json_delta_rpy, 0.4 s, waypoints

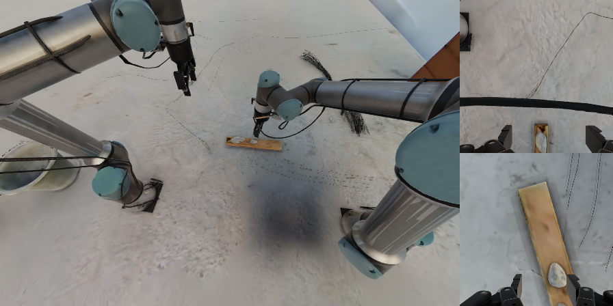R 397 -39 97, 0 0 -100, -97 26 0, 57. L 373 258 362, 0 0 -100, 100 2 0, 87. Camera -118 20 747, 49 10 -87, 14 -99 -3

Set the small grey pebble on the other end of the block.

{"right": {"position": {"x": 4.2, "y": -3.0, "z": 8.2}, "rotation": {"roll": 0.1, "pitch": -0.2, "yaw": 0.0}, "grip": 0.64}, "left": {"position": {"x": 0.2, "y": -0.1, "z": -0.1}, "grip": 1.00}}
